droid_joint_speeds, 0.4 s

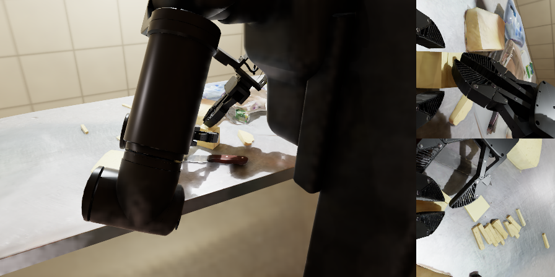R joints -38 -41 53 -124 -45 64 9, 391 8 75, 25 60 -76, 93 -37 0, 14. L joints 16 26 -16 -121 3 23 -34, 370 30 46, 49 -76 -42, -84 -55 0, 62. Camera -426 426 504, 79 -40 -47, -45 -89 0

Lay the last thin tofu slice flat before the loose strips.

[0.00, 0.00, 0.00, 0.00, 0.00, 0.00, 0.00, 0.86, -0.01, 0.00, 0.00, 0.02, 0.01, -0.02, -0.01, 0.51]
